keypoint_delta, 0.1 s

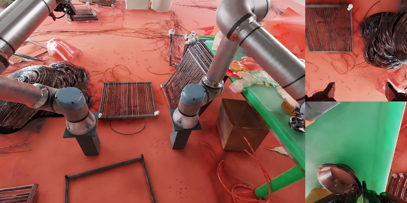R 668 547 430, 13 83 54, -97 21 -10, 10. L -452 323 904, -4 87 50, -100 0 -9, 87. Camera 1057, 4 71 70, 100 -6 0

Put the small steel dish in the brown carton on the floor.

R439471487500472532521471535 L500500500496500500504500500
